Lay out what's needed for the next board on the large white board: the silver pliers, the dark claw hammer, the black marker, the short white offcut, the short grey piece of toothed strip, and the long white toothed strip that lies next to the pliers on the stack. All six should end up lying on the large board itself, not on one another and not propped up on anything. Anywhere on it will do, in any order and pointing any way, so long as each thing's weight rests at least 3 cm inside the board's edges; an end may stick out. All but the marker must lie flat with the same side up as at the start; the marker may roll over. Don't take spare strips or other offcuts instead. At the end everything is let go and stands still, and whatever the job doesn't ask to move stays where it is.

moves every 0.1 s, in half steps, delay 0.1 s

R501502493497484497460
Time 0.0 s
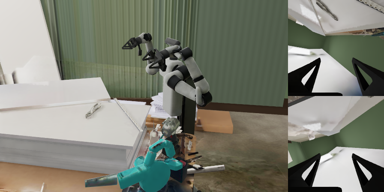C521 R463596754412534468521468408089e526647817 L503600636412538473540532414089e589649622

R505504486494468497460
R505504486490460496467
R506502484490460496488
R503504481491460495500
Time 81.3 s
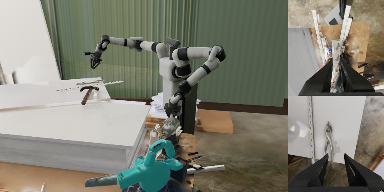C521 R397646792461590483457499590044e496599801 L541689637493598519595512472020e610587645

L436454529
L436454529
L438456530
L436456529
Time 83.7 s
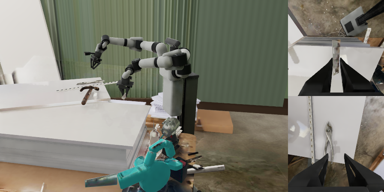C521 R397646792461590483457499590044e496599801 L468664673493599514598509482020e550592626

L442498553503494500490
L443496551501492499490
L442494553501492499490
L441492554503492500490
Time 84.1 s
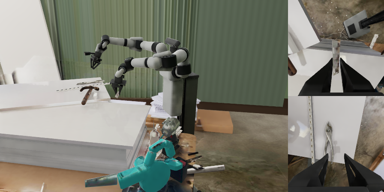C521 R397646792461590483457499590044e496599801 L456664681492599514599509488020e536595631

L444492554503492500490
L445492553501490499490
L445492553501490499490
L445492555503490500490
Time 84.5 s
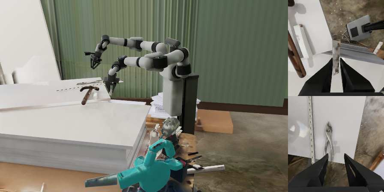C521 R397646792461590483457499590044e496599801 L442663691491599514600509498020e522598640

L442496553501490501490
L446500548501490501490
L467500537
L478510531501498499490
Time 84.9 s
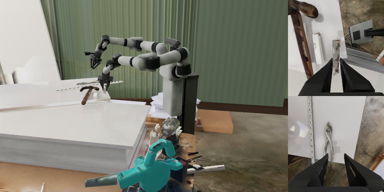C521 R397646792461590483457499590044e496599801 L432663699489598514599510505020e513601648

L477514523501496499490
L477516523501494499490
L484510521
L491510516
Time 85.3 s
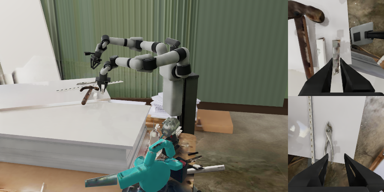C521 R397646792461590483457499590044e496599801 L428666702490599513599509508020e510603653

L495512509
L496512504
L497512503
L499510504
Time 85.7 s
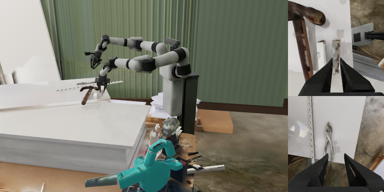C521 R397646792461590483457499590044e496599801 L427668703490598514599509509020e509605654

L497512503
L499512501
L499508501500500500519
L500502503501500501519
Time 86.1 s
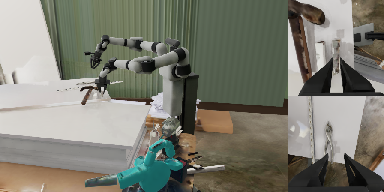C521 R397646792461590483457499590044e496599801 L427671703490598514599509509020e508606654

L500500503500500503517
hold
L502498504
L502498504
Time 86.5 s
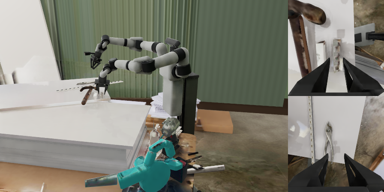C521 R397646792461590483457499590044e496599801 L427671703488598514599510509036e509605653

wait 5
L505472497500502500500
L509444492500504500500
L527440473499510501500
L539450457500514503500
L552474445500514500500
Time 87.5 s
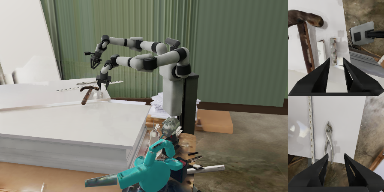C521 R397646792461590483457499590044e496599801 L432662701489598515599511501036e513601649

L555490439499514501500
L556496443499516501500
L556496446499516501500
L555498445500514503500
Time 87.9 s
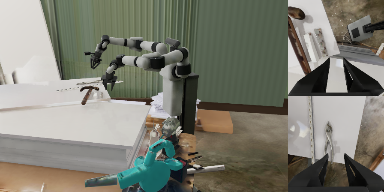C521 R397646792461590483457499590044e496599801 L444661692490598516599512489036e524598638

L556500446500514503500
L556502446500514503500
L555502447499514504500
L555504447499514504500
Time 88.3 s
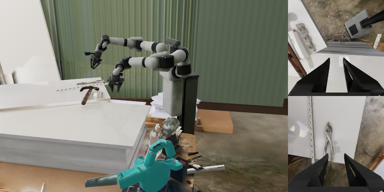C521 R397646792461590483457499590044e496599801 L456662683491598518596513477036e537595630

L557506449499514504500
L557504449499512504500
L557504449499512504500
L557504451499512507500
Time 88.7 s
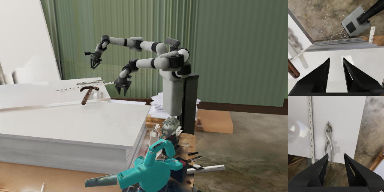C521 R397646792461590483457499590044e496599801 L468663675492598519593514466036e551593625

L557506451499512507500
L560506454499510504500
L558504453499510504500
L560504457499510507500
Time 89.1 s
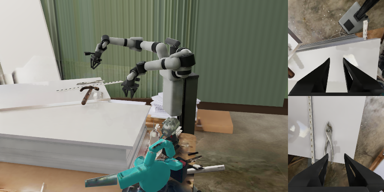C521 R397646792461590483457499590044e496599801 L480665667491598520589517457036e566591624

L561506458499508507500
L563508460500508506500
L561508458499508507500
L561510458497506506500
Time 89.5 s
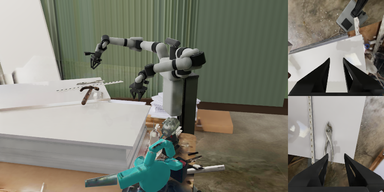C521 R397646792461590483457499590044e496599801 L493667660488597520585521451036e580590626

L562510461497506506500
L560510463500506506500
L563512462500506506500
L562514461497504506500
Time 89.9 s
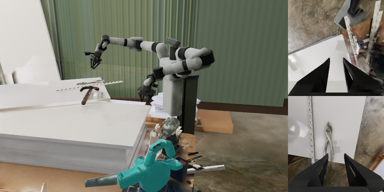C521 R397646792461590483457499590044e496599801 L505670653487597521581523446036e593589630

L562516464496504504500
L560516465497504503500
L560518465497506503500
L559522461496504504500
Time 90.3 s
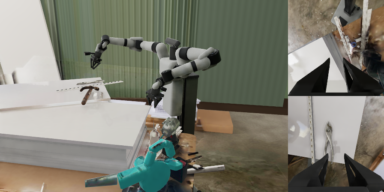C521 R397646792461590483457499590044e496599801 L516674648486597520578524442036e602590636

L560524457496502504500
L560526457496502502500
L557528457494502500500
L557532457494504500500
